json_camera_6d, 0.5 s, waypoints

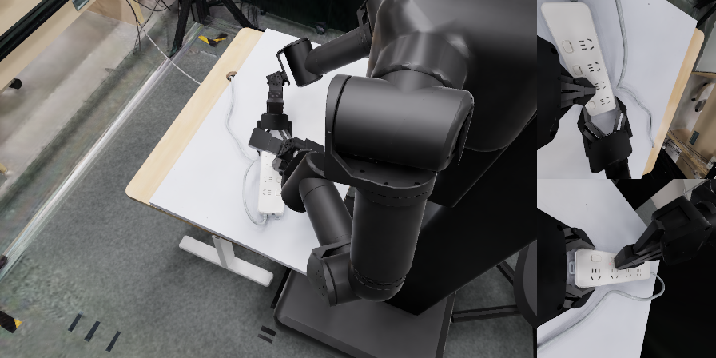R 16 -74 1155, -3 97 25, -100 -4 3, 71. L 26 -43 1096, -30 9 95, 33 -93 19, 0. Camera 976, -1 -51 -86
{"right": {"position": [0.016, -0.074, 1.155], "rotation": [-0.033, 0.245, -0.969, -0.999, -0.037, 0.025], "gripper": 0.071}, "left": {"position": [0.026, -0.043, 1.096], "rotation": [-0.897, -0.366, -0.249, 0.327, -0.927, 0.186], "gripper": 0.000}}

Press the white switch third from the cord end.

{"right": {"position": [0.016, -0.073, 1.155], "rotation": [-0.032, 0.248, -0.968, -0.999, -0.035, 0.024], "gripper": 0.058}, "left": {"position": [0.027, -0.035, 1.105], "rotation": [-0.891, -0.374, -0.259, 0.334, -0.924, 0.187], "gripper": 0.000}}
